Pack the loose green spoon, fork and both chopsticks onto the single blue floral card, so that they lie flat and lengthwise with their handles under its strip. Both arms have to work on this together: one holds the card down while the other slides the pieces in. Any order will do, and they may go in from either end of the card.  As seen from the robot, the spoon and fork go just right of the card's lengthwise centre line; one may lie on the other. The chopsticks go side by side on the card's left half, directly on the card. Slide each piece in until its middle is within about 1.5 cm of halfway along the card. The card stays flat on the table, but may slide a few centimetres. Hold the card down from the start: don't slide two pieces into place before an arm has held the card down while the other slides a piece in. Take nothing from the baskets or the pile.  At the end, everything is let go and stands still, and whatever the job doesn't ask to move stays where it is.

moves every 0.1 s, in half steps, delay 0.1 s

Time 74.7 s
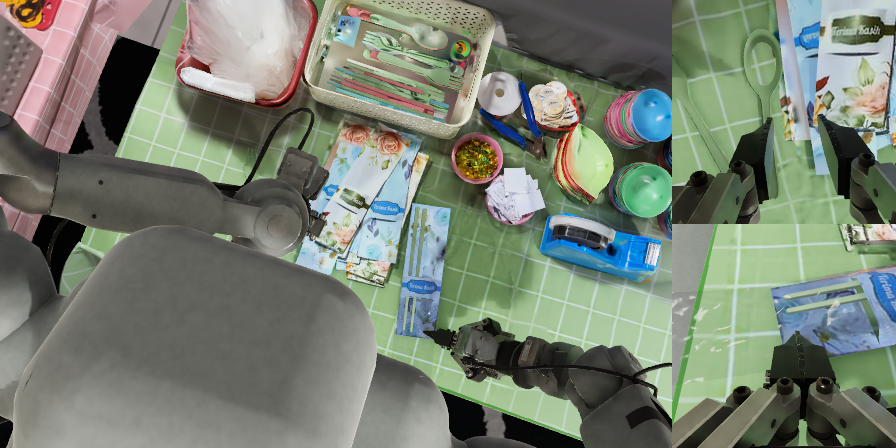C581 R532871266430567526535499594000e587747196 L486857308508599515590500456028e395750303

L480498510
L485498507502502499500
L487498506
L489500504500504500500
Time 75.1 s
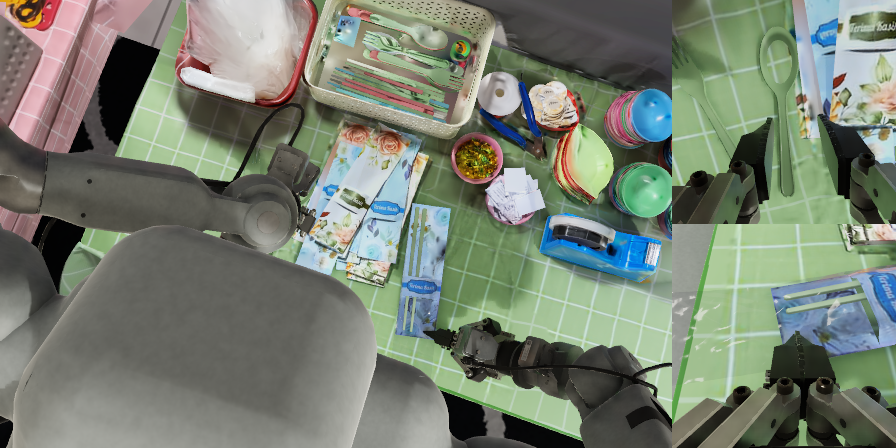C581 R532871266430567526535499594000e587747196 L482857309508598516589500455028e392748303

L487500504
L489498506
L494498506
L499498503
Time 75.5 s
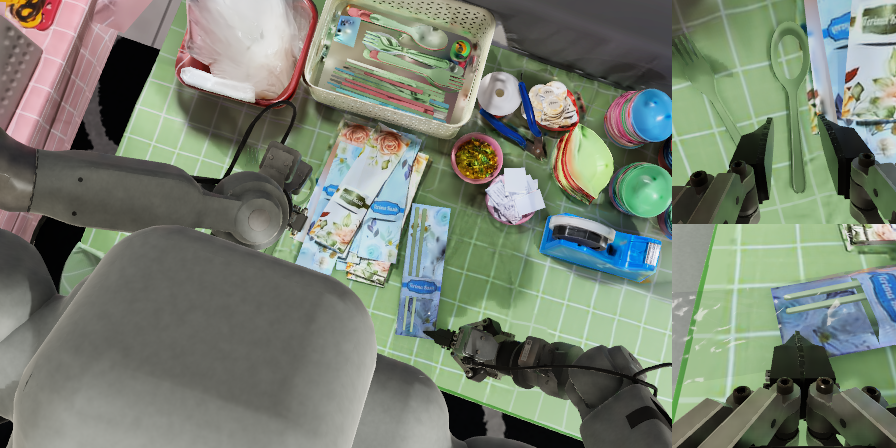C581 R532871266430567526535499594000e587747196 L480857310507599515589500454028e390747303

hold
hold
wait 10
L500524500500500500490
R501502497 L502542499500500500490
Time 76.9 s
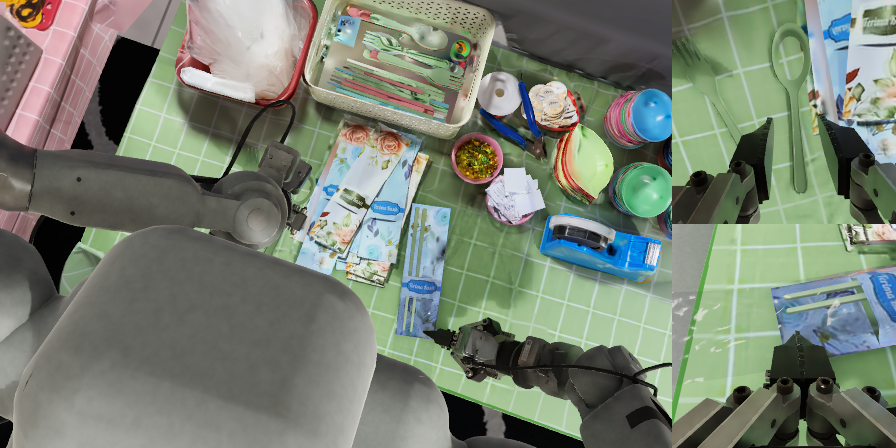C581 R532871266430567526535499594000e587747196 L480858310508598516588500453027e390747303

L497548497498498501493
R501502497 L499532496
R501502497 L498526501
R501502497 L502524499
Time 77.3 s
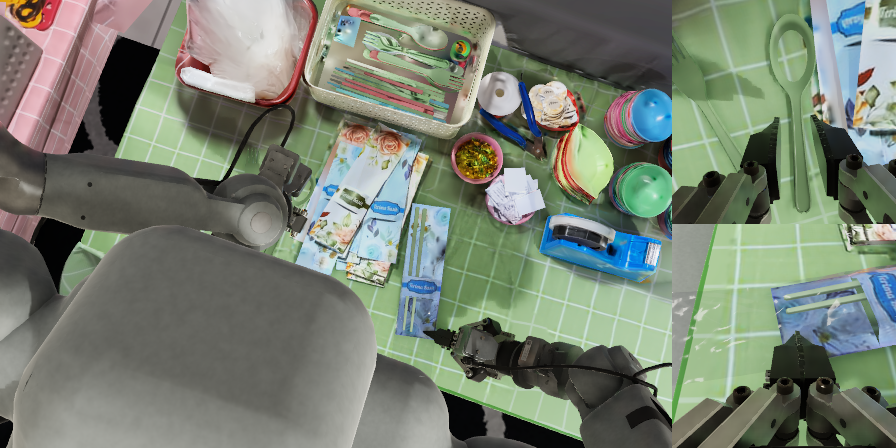C581 R532871266430567526535499594000e587747196 L480864310508599515589500454019e392749302

R501502497 L499524496
R501502497 L499518496
R501502497 L501516497
R501502497 L503516497
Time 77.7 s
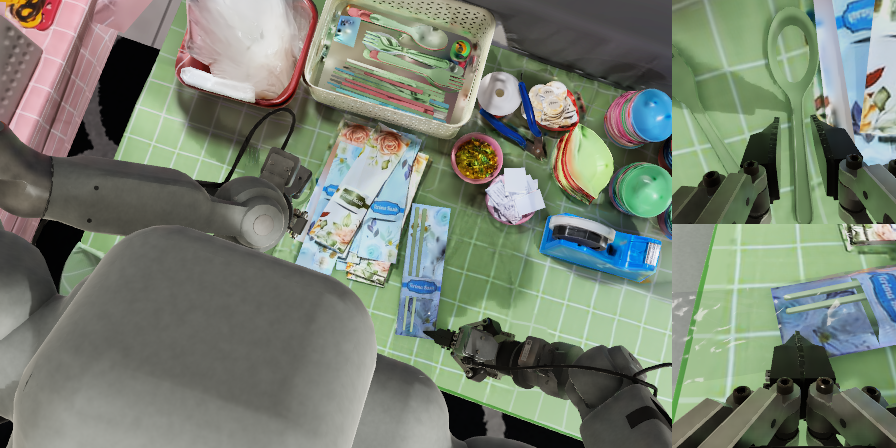C581 R532871266430567526535499594000e587747196 L480868310508599515589500454019e393750302

R501502497 L501512497
R501502497 L501510496
R501502497 L501510497e501508489
R501502497 L501510497e503508489
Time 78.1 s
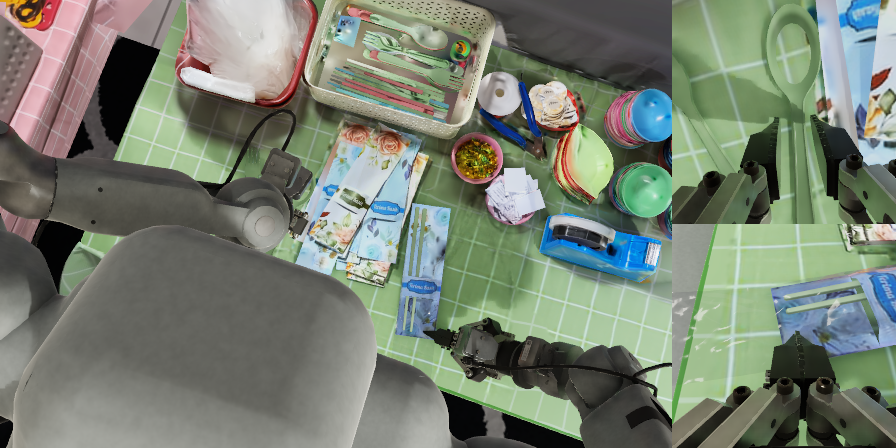C581 R532871266430567526535499594000e587747196 L480870310508599515589500454019e394750301

R501502497 L501508497
R501502497 L503504501
R501502497 L504502499
R501502497
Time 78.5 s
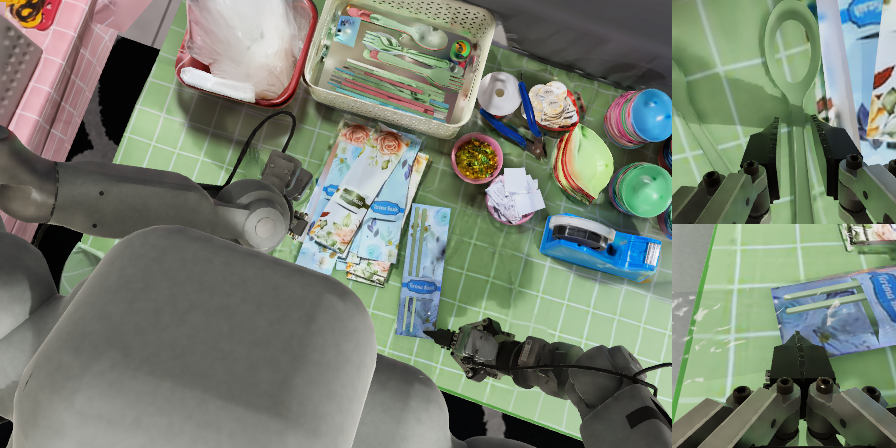C581 R532871266430567526535499594000e587747196 L480872310508598515589500454019e394751300

R501502497
R501502497
R501502497
hold
hold
R501502497
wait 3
R501502497
R501502497 L499502498500500500481
R501502497 L499502498500500500481
R501502497 L499500498500500500489
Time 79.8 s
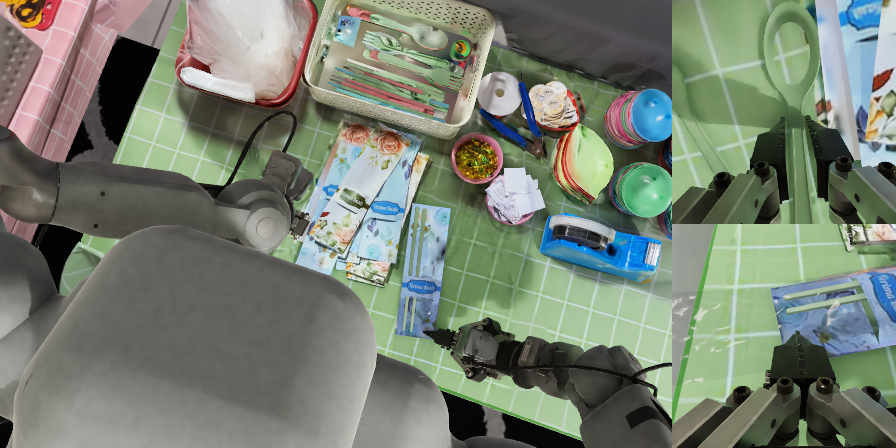C581 R532871266430567526535499594000e587747196 L480872310508598515589500454010e395752300

R501502497 L499500498500500500492
R501502497 L499500498500500500492
R501502497 L499500498500500500492
R501502497 L496496501
R501502497 L490492503
L493480504
R502502499 L501468504
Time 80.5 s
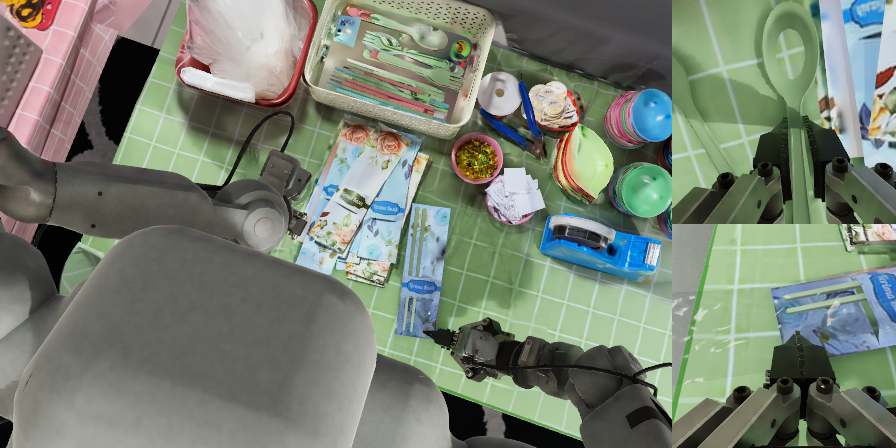C581 R532871266430567526535499594000e587747196 L479871310508599515589500454009e394751300

L529454505501496497492
L548448506503490495492
L571462505502488493492
L580478502503490495492
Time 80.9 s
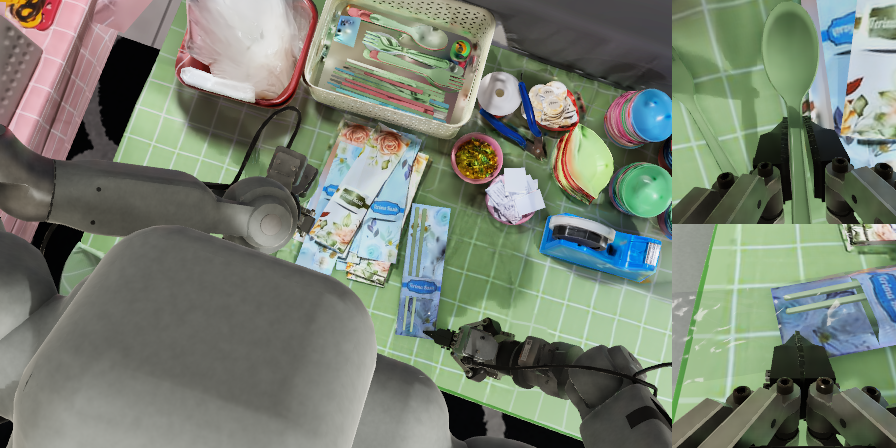C581 R532871266430567526535499594000e587747196 L484864310508598516591499458009e395752300

L571488505503490497492e550532484
L569492505503488495492e548532480
L569498505503488495492
L566498504501490497492
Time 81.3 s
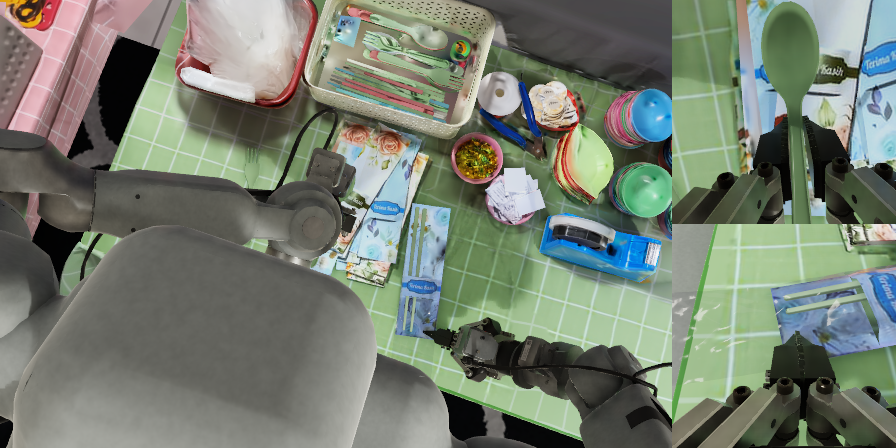C581 R532871266430567526535499594000e587747196 L499862309510598518594497465009e405758298

L567498506501488497492
L569498507503486497492
L567496506503488497492
L563496507503490497492
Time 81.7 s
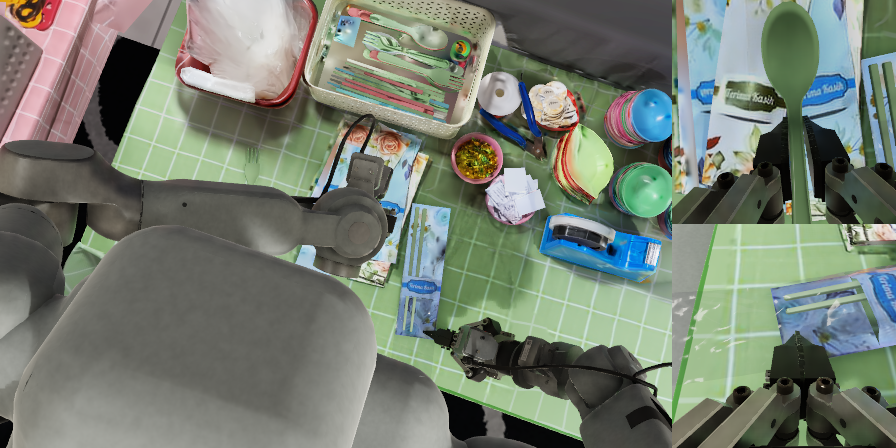C581 R532871266430567526535499594000e587747196 L511862309510598519596495472009e416762296

L564498509503490497492e555514482
L566500508503490497492e561514481
L560502504501488497492
L535502506501492497492
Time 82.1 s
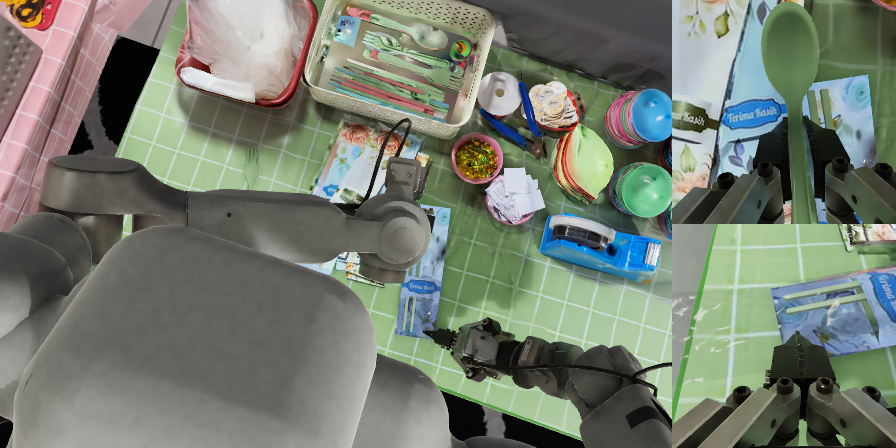C581 R532871266430567526535499594000e587747196 L526862309512597522598493479009e429765292

L528508508501494497492
L526514509502494499492
L531512505502494499492
L525508507
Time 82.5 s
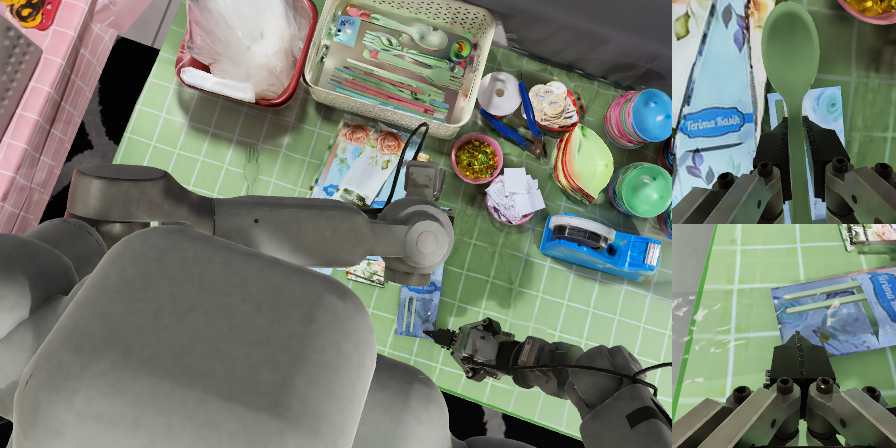C581 R532871266430567526535499594000e587747196 L532864309512597522598492483009e435766290

L517506507502496499492
L511508509e514494512
L507508508e511492515
L503508510
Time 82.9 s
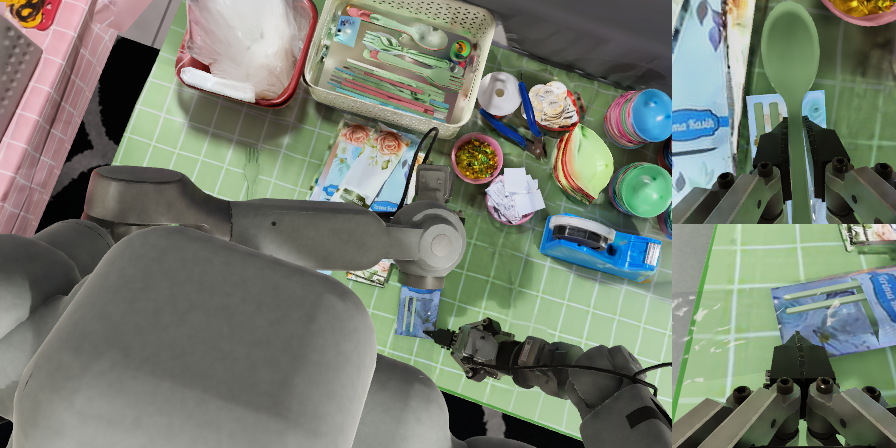C581 R532871266430567526535499594000e587747196 L536866309512597523599491486009e440766289

L506508505
L505508503
L504508505
L502504506
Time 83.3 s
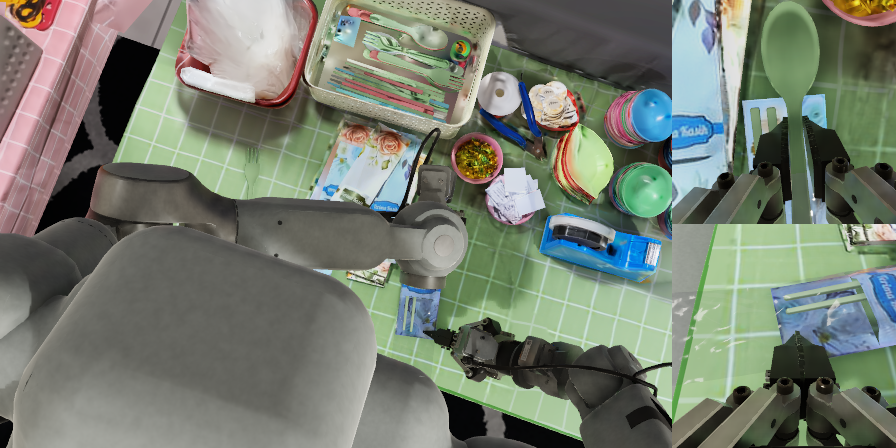C581 R532871266430567526535499594000e587747196 L537868309512597523599492485009e442765290

L501500504
L503498503
L503498503
L501498504
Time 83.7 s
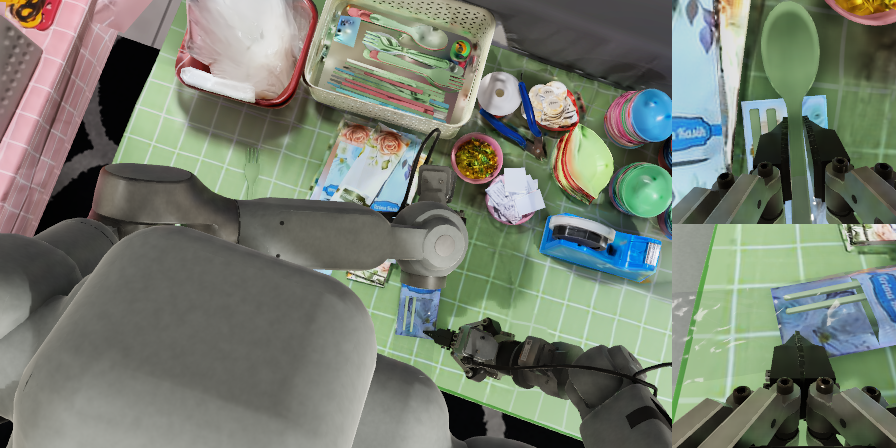C581 R532871266430567526535499594000e587747196 L537869309511597523599492486009e442765290

hold
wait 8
L500500500508498498492
L500500500514498498492
L498504486508502499492
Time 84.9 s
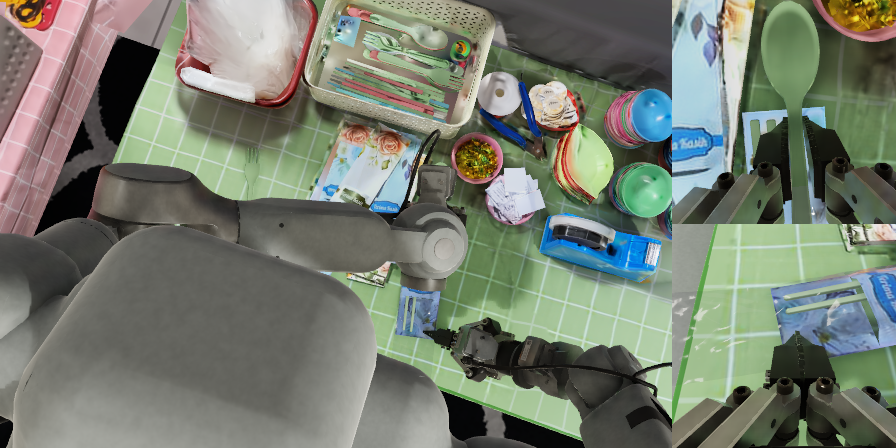C581 R532871266430567526535499594000e587747196 L537868311512595528599491486009e442765290

L498504482
L499502477496500501492
L498502473494500502492
L499502465496502499492
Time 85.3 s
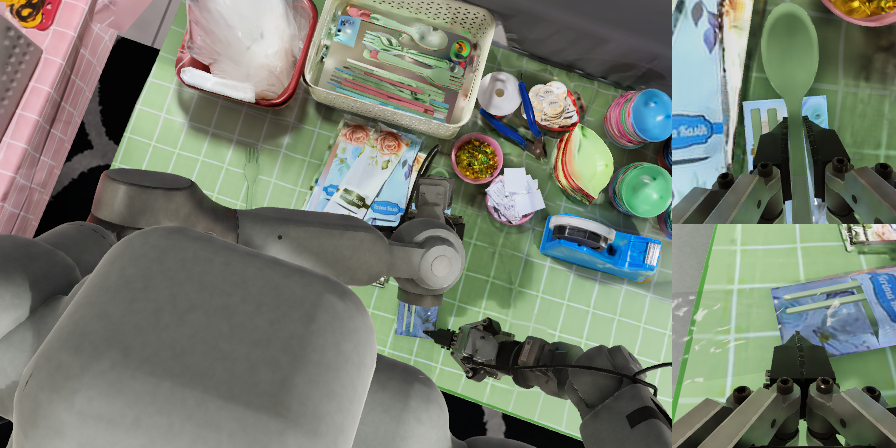C581 R532871266430567526535499594000e587747196 L536869309512595529599492485009e442766288

L501500458
L496504453496504501492
L494506454494504502492
L497504470
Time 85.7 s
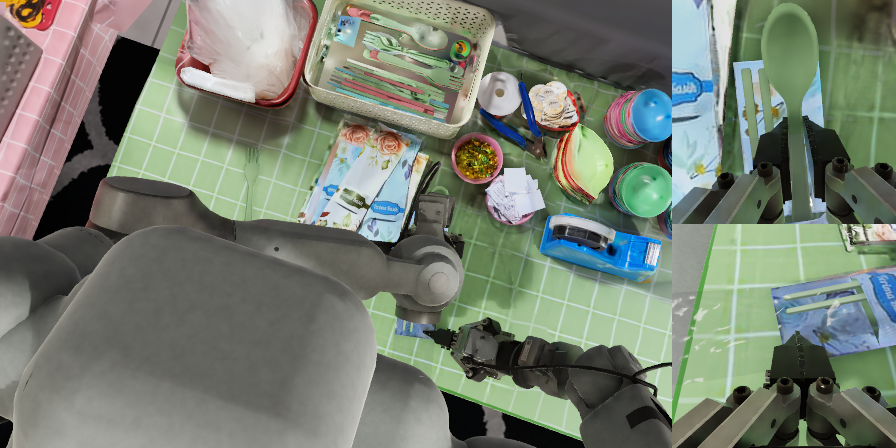C581 R532871266430567526535499594000e587747196 L536869301513595527598491484009e441767286

L495504472496502501492
L495504472
L495504470496500501492
L496504474e499498504
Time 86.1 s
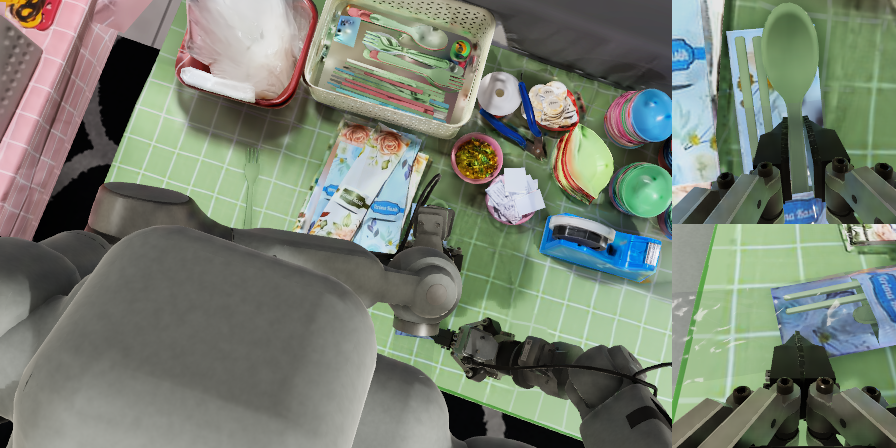C581 R532871266430567526535499594000e587747196 L536869297513596526598491483009e440767285

L500502479494500500492e500498506
L499502484494502500492
L498502488494500500492
L497504484494500502492
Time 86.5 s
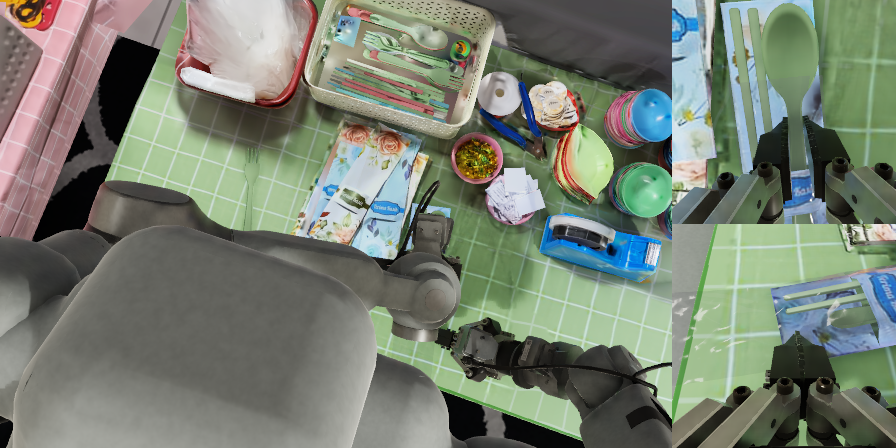C581 R532871266430567526535499594000e587747196 L535870293513597522598491483009e440767285

L498504486494500502492
L499502490
L500500494
L501502496
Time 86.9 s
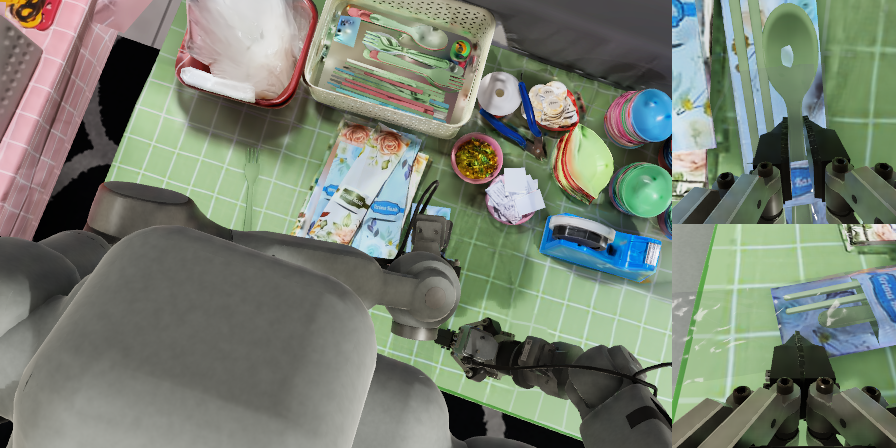C581 R532871266430567526535499594000e587747196 L535871291512597520598491483009e440767285

L501502496
L501500496
L503500495
L503500495
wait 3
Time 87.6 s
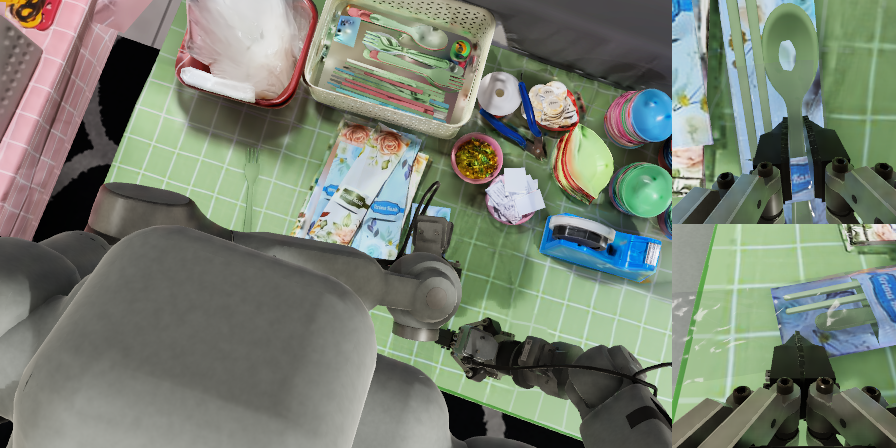C581 R532871266430567526535499594000e587747196 L535871290512597519598491483009e440767285

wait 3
L500500500500500500514
L500500500500500500505
hold
hold
L500492500
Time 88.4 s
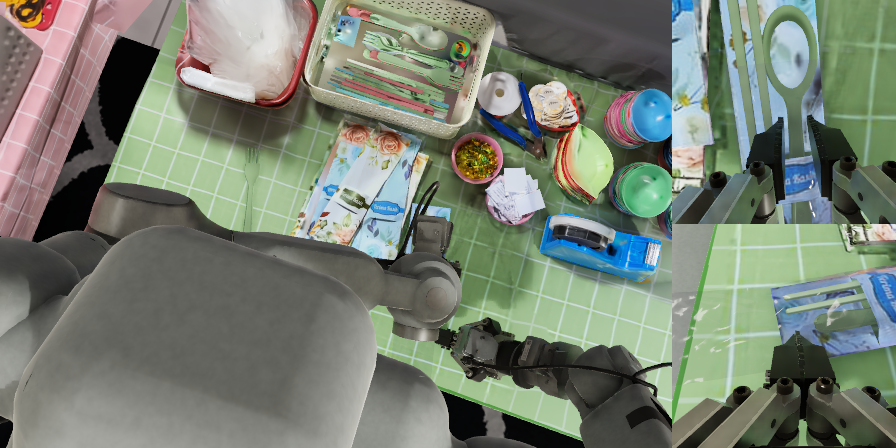C581 R532871266430567526535499594000e587747196 L535871290512597519598491483014e440767285

L498486501
L495468504
L488454508501498502500
L478446516501496502514
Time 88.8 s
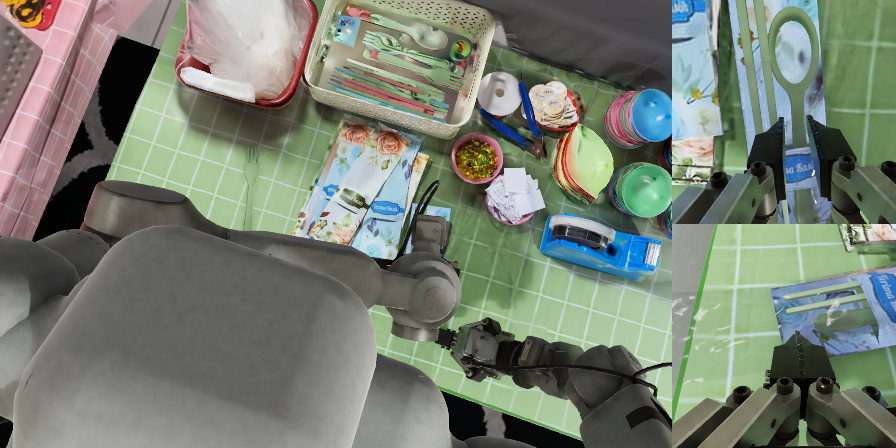C581 R532871266430567526535499594000e587747196 L533867290511598519598493483014e438767286

L468444519498496501514
L446464530500496500511
L441480533
L436490529501498502500
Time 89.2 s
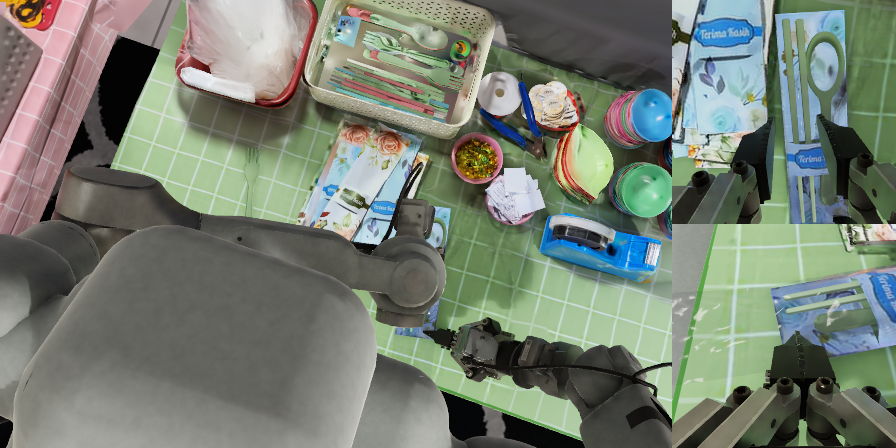C581 R532871266430567526535499594000e587747196 L525858294509598519599494486027e430766290

L437492526
L438494528498498501500
L434498529
L436498529501498502500
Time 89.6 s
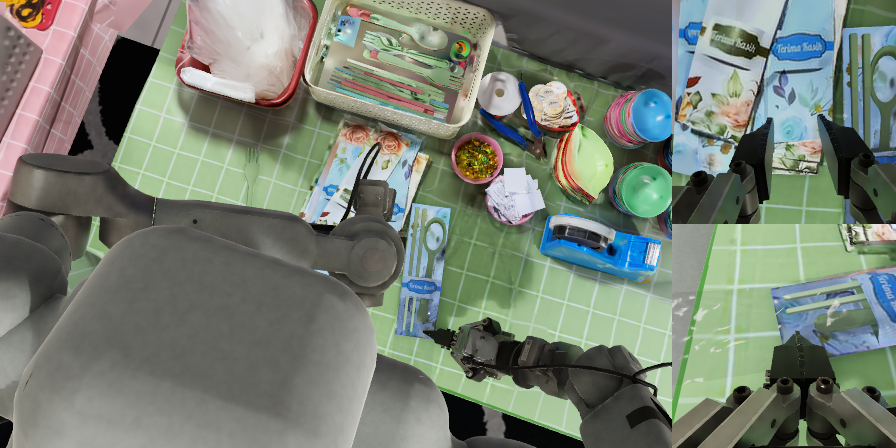C581 R532871266430567526535499594000e587747197 L512858300507598518599495487028e418764293

L435498527
L437498526499498503500
L433498528
L436498529501496502500
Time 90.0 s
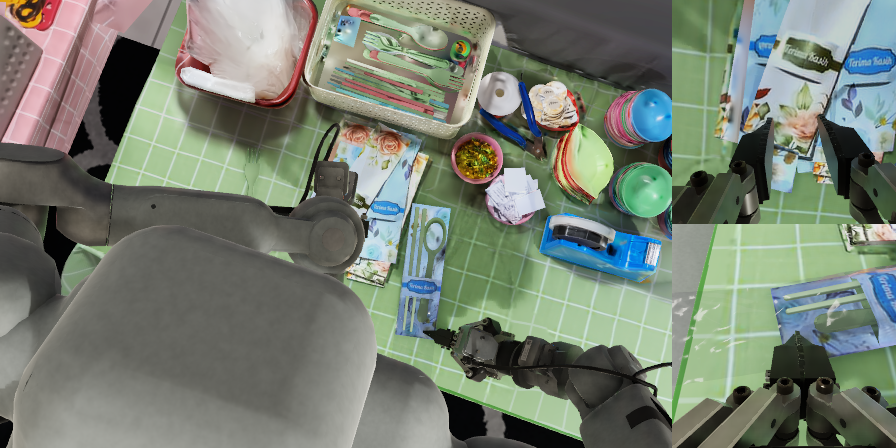C581 R532871266430567526535499594000e587747197 L500858305505598518599497489028e408760295

L434498529
L437498526
L433498528499498503500
L433498528
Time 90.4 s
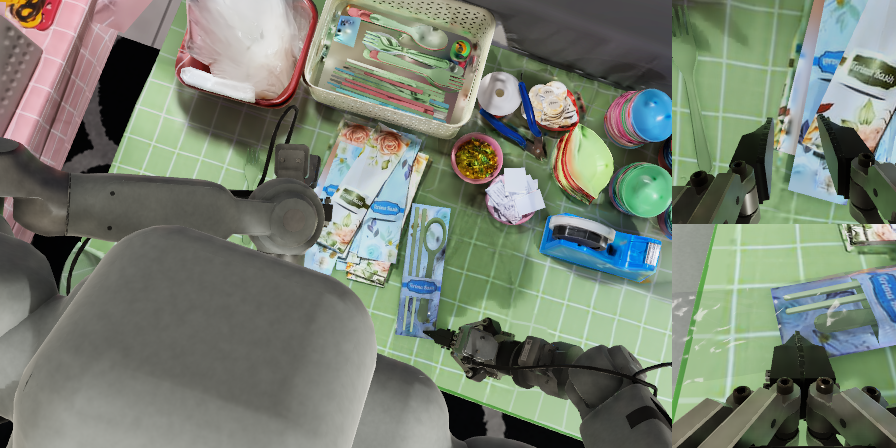C581 R532871266430567526535499594000e587747197 L485858311503598518600498490028e396755296

L444496528500498500500
L449498525
L459498517501498502500
L478498509
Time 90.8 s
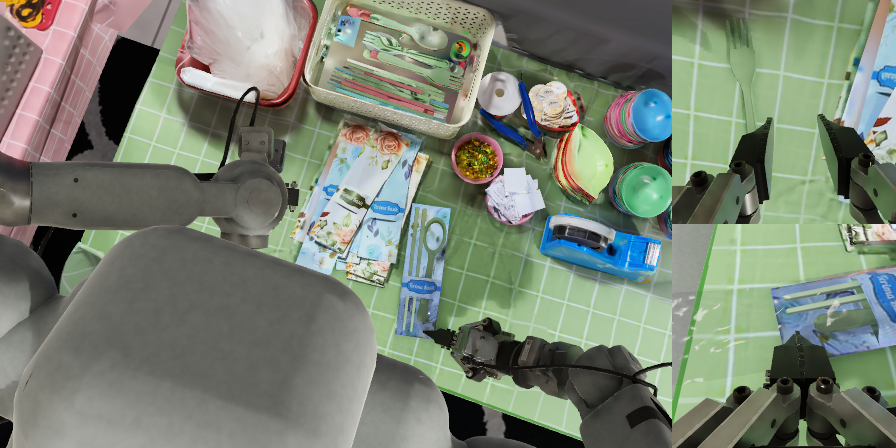C581 R532871266430567526535499594000e587747197 L474857316502598517600499492028e388750297

L483498507
L478500509
L474500510
L482498508
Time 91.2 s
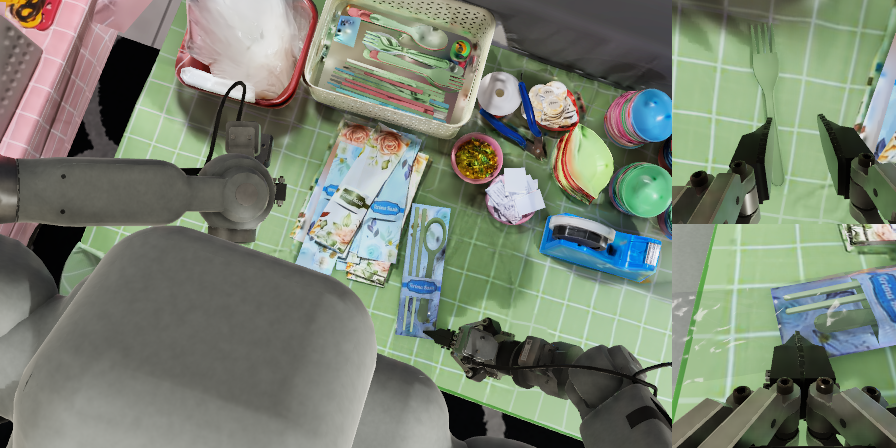C581 R532871266430567526535499594000e587747197 L470858317501598518600500492028e385748297

L487498506
L487498506
L485498507
L485500507500498500500e489498491
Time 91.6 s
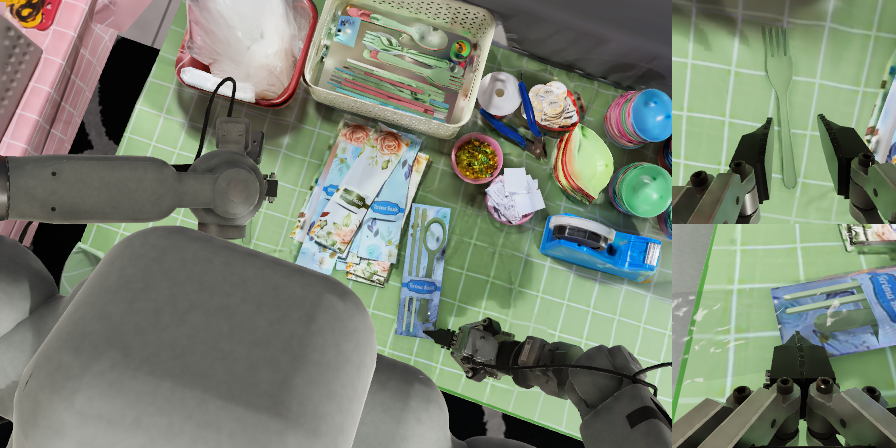C581 R532871266430567526535499594000e587747197 L467857319502598517600500492028e383746297

L489500504e493500492
L494500502
L497498503
hold
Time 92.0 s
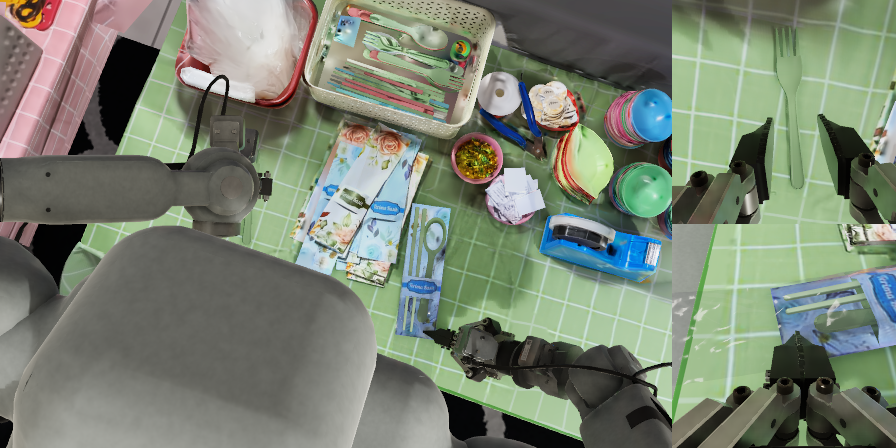C581 R532871266430567526535499594000e587747197 L466858319501599517600500493028e382746296

hold
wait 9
L500524500500500500490
L499542498500498500490
L496548493499498503493
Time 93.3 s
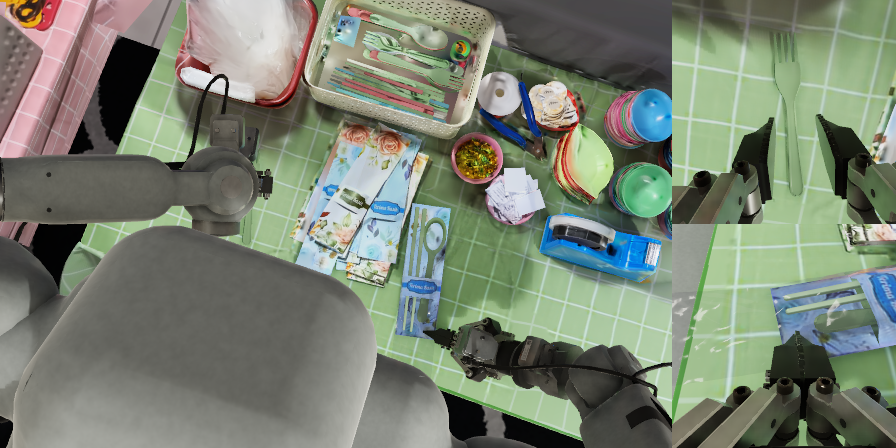C581 R532871266430567526535499594000e587747197 L466858320502598518600499493026e382746296

L497532490
L498526494
L500526494
L500526494
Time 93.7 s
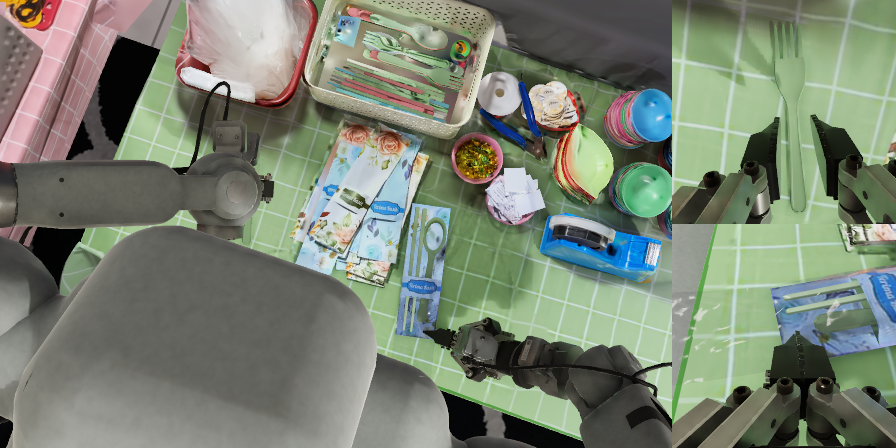C581 R532871266430567526535499594000e587747197 L466866320501598518600500494019e385749295

L500520494
L498518494
L498518494
L500514494
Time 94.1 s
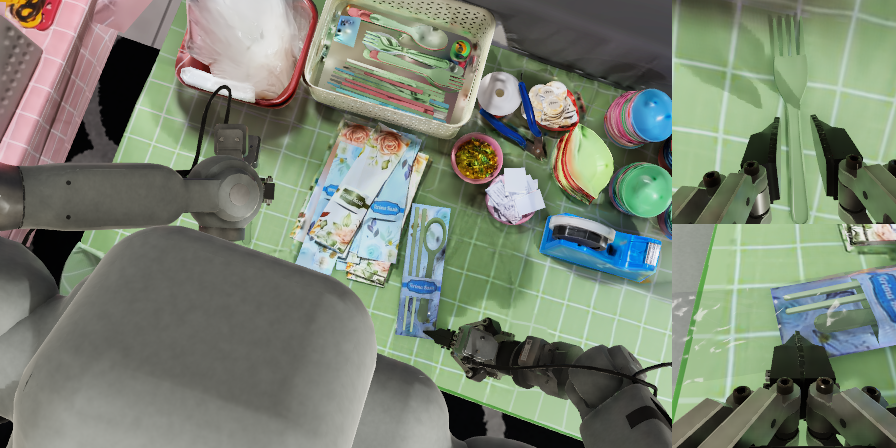C581 R532871266430567526535499594000e587747197 L466869320501598518600500494019e386750294

L500510494
L500510494
L500510494
L500510494
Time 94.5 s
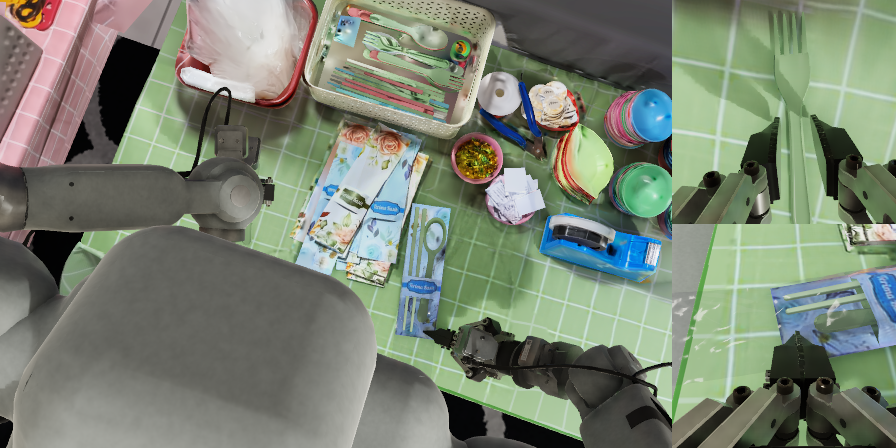C581 R532871266430567526535499594000e587747197 L465871320501598518600500494019e387751294

L503506495
L500504494
L501504496e499506490
L501504496
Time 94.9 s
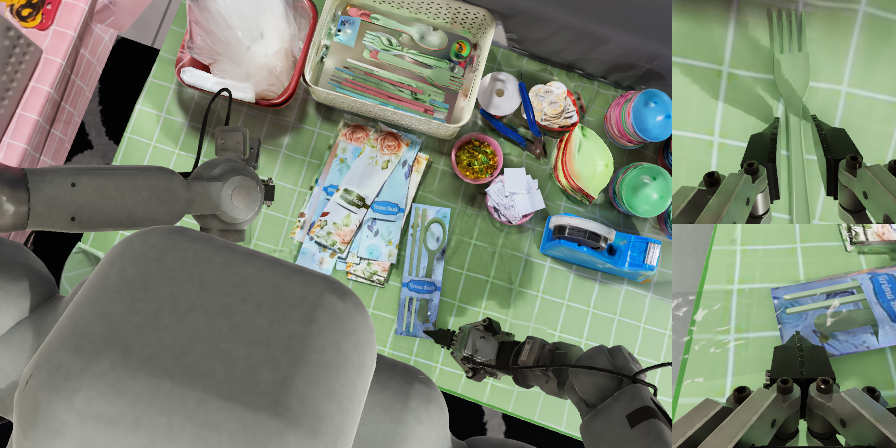C581 R532871266430567526535499594000e587747197 L465871319501598518600500494019e387751294

L502502493
L500502494
L501502496
L501502496
L499502496
L499502496
L499502496
L499502496
L499502496
L499502496500500500481
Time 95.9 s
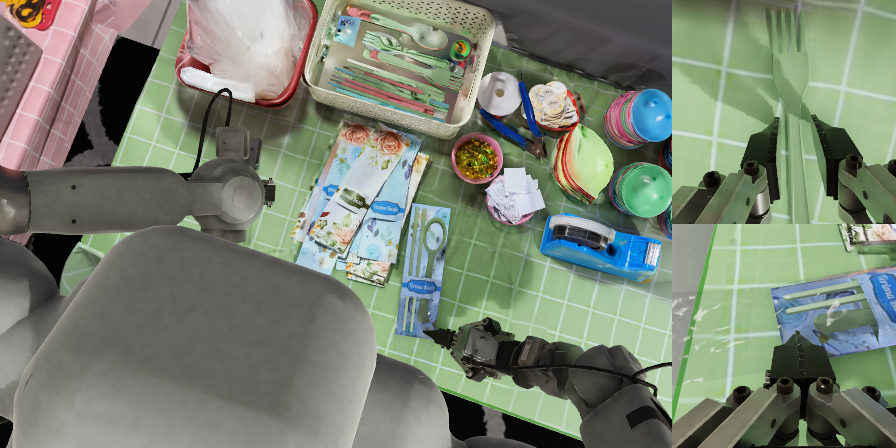C581 R532871266430567526535499594000e587747197 L466871319501598518600500494019e387751293

L499502496500500500481
L501502497500500500489
L499500498500500500492
L499500498499500498492
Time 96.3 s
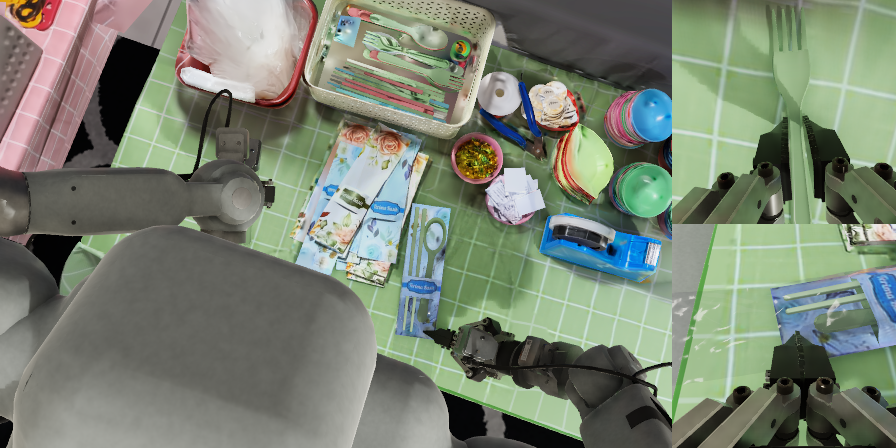C581 R532871266430567526535499594000e587747197 L466872319501598518600500494009e387752293

L499500498499500498492
L500488500
L502474499
L521456500
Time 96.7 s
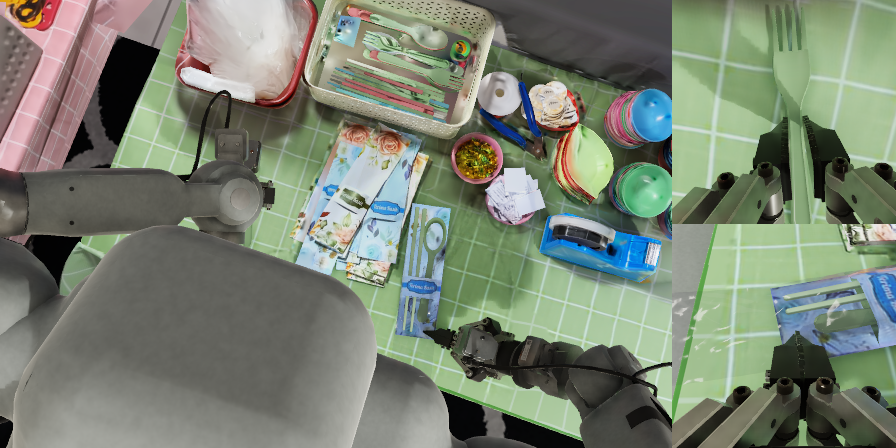C581 R532871266430567526535499594000e587747197 L466871318501599517600500494009e387751293

L540444502501502497492
L568456502501504496492
L577474498
L575484497503502495492e544530494
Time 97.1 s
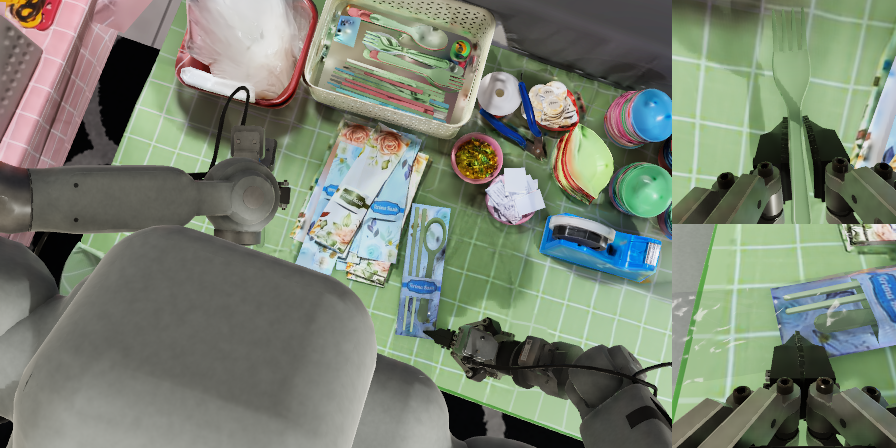C581 R532871266430567526535499594000e587747197 L474863317502599517600499492009e389752294

L568490497e543528490
L568496495501502497492
L570496496
L567498500502502499492
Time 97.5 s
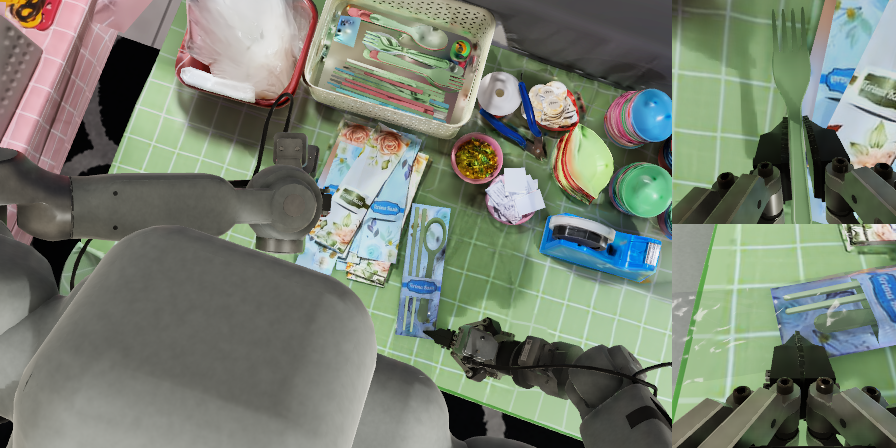C581 R532871266430567526535499594000e587747197 L489862314505598517599497491009e399758293

L569498499501504497492
L568496497
L565498500504502499492e553520489
L570498496503502497492e559520487
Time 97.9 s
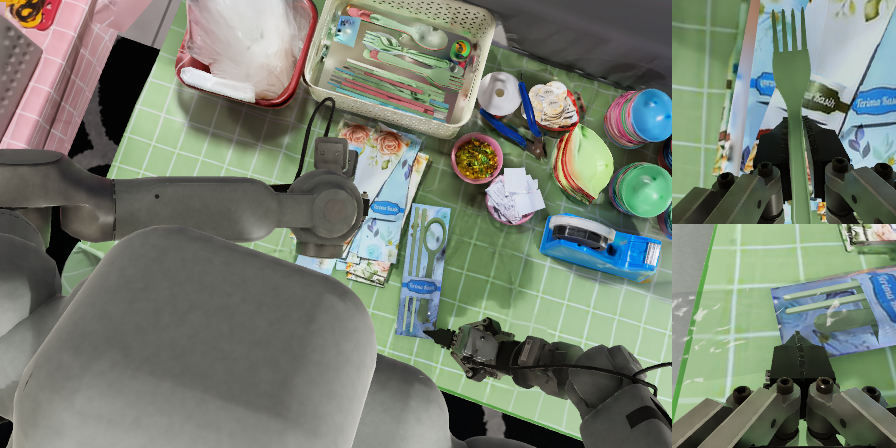C581 R532871266430567526535499594000e587747197 L503862312507598517599495488009e410762293

L567498493
L565498498502502499492
L570498501504502499492
L567498500501502497492
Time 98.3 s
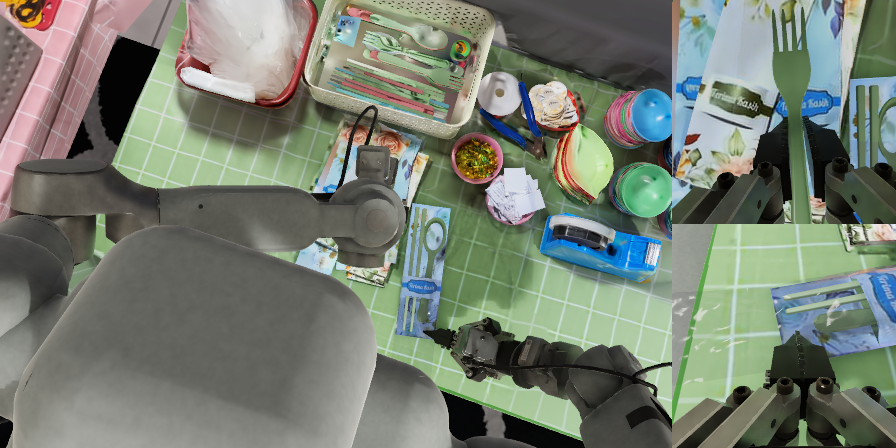C581 R532871266430567526535499594000e587747197 L517862310509598518599494487009e422765291

L565502498501502497492
L559504500
L540502500
L529508505502502499492
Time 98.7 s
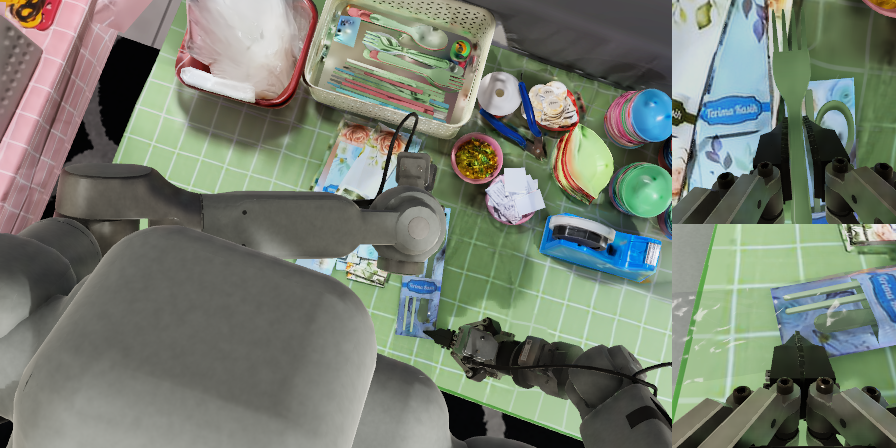C581 R532871266430567526535499594000e587747197 L529862308511598517599492485009e433766290

L525516507e528494510
L525516505
L521512506
L516508505502500499492
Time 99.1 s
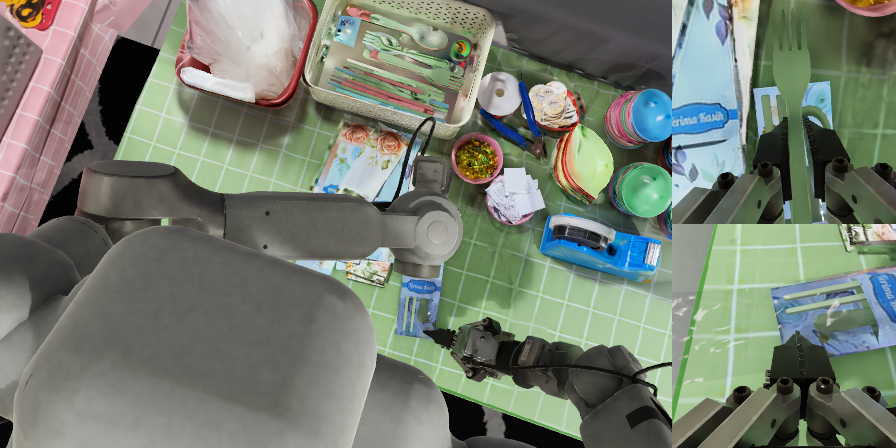C581 R532871266430567526535499594000e587747197 L535865308511598518598492484009e439765291

L510508505
L504510507
L502512508
L504512505e508494512
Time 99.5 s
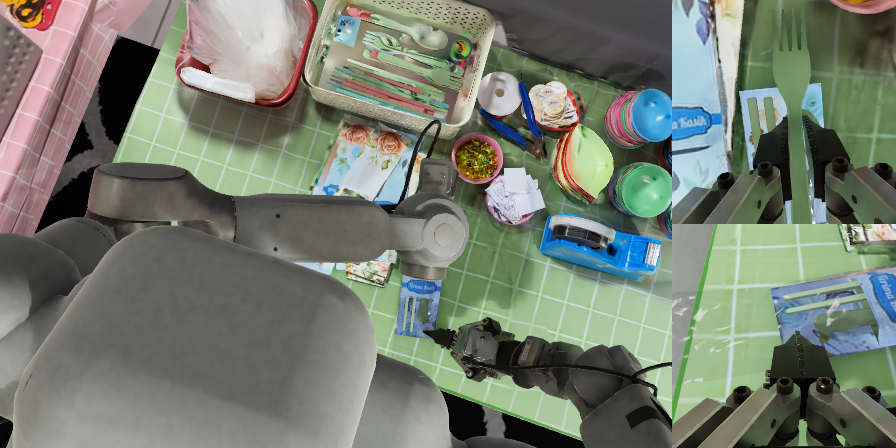C581 R532871266430567526535499594000e587747197 L537868307511598518598491484009e442765290

L504512505e509492514
L502504508
L501500508
L502498506
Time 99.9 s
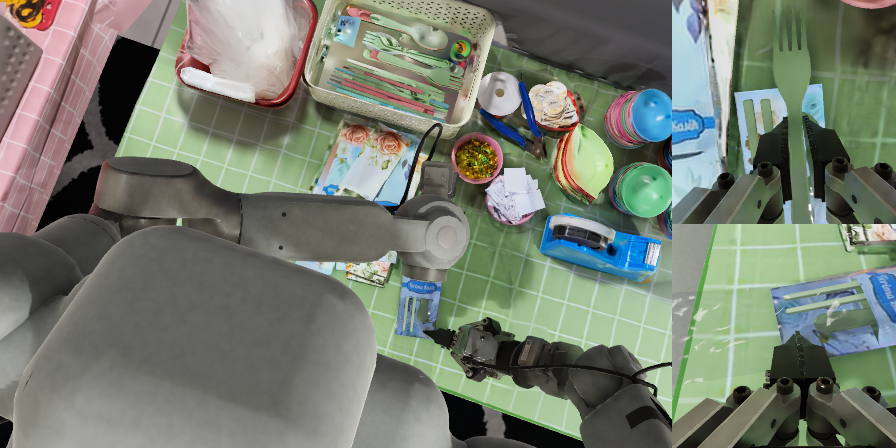C581 R532871266430567526535499594000e587747197 L537870307511598518598492484009e443764292

L502498506
L501496504
L502496506
L501498504
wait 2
